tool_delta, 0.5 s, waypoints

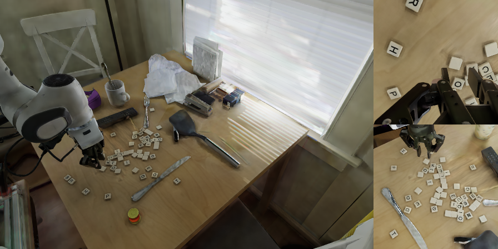R -310 681 512, 1 100 2, 10 -3 99, 32. Camera 732, -1 70 71, 100 1 0

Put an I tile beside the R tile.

R417541519503502445501
